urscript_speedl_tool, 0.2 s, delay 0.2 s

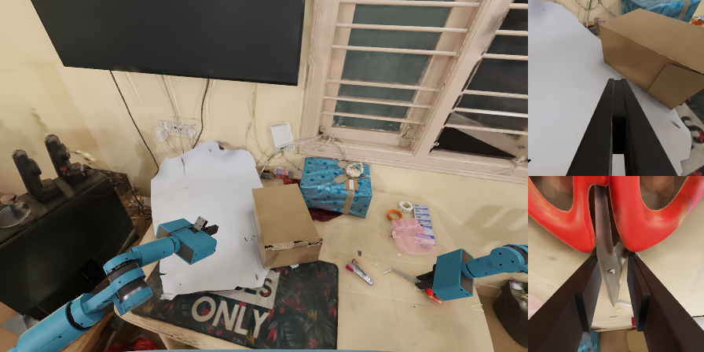R 521 813 395, -35 91 23, -55 -1 -84, 21. L -157 640 479, 48 53 69, 82 0 -57, 0. Base. Camera 831, 0 66 75, 100 0 0

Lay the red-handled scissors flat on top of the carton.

speedl(in_tool([-0.133, -0.003, -0.137, 0.07, 0.02, 0.08]), a=5) # right
rq_move(242) # right
speedl(in_tool([0.000, 0.000, 0.000, 0.00, 0.00, 0.00]), a=5) # left
rq_move(255) # left
set_base([0.000, 0.000, 0.00])
